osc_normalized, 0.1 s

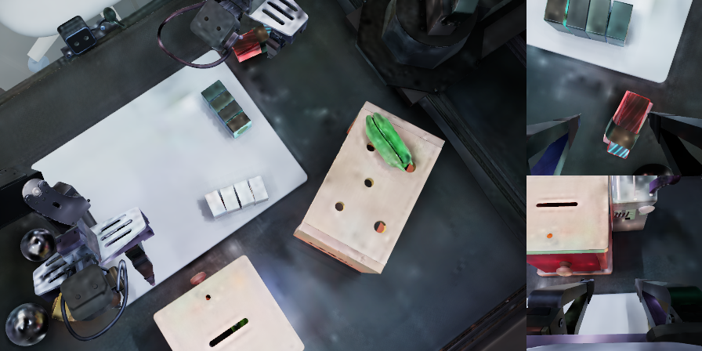R 89 -128 101, 64 -2 -77, -5 -100 -1, 47. L -128 221 73, 8 -19 -98, -96 -28 -2, 61. Camera 164 30 794, -15 11 -98, 57 82 1

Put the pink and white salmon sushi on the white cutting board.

[0.000, 0.000, 0.000, 0.000, 0.000, 0.000, -0.50, -0.017, 0.025, -0.016, 0.000, 0.007, -0.097, -0.99]
